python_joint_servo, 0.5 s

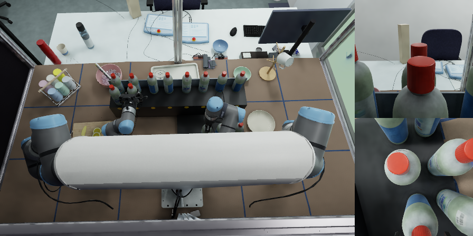R joints 29 -61 126 -115 109 174, 327 -175 218, 0 0 -100, -96 27 0, 57. L joints -26 -99 -117 -124 -42 -62, 548 289 297, 94 -1 -34, -1 -100 0, 57. Camera -149 16 1496, 39 0 -92, -3 -100 -1
right.servo_j([0.510, -1.070, 2.204, -2.001, 1.903, 3.030])
right.gripper.move(0.057)
left.servo_j([-0.461, -1.726, -2.042, -2.168, -0.730, -1.084])
left.gripper.move(0.057)

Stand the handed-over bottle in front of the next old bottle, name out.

right.servo_j([0.506, -1.078, 2.193, -1.983, 1.900, 3.036])
right.gripper.move(0.058)
left.servo_j([-0.460, -1.726, -2.039, -2.171, -0.729, -1.085])
left.gripper.move(0.018)
